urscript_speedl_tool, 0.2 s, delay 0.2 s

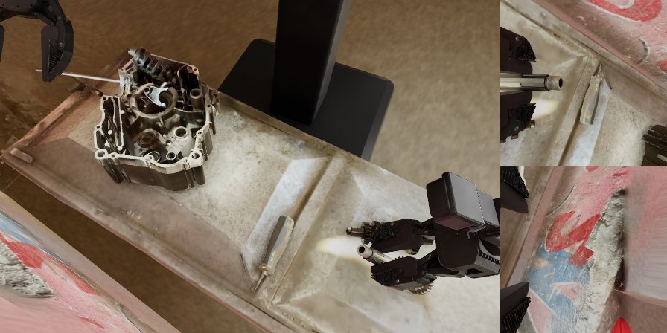R -377 415 404, -12 60 -79, -99 -1 14, 82. L 201 537 151, -54 84 6, 12 0 99, 20. Camera 653, 0 86 51, 100 0 0

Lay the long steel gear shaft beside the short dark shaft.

speedl(in_tool([0.000, 0.000, 0.000, 0.00, 0.00, 0.00]), a=5) # right
rq_move(0) # right
speedl(in_tool([0.024, -0.002, 0.109, 0.00, -0.64, -0.03]), a=5) # left
rq_move(255) # left
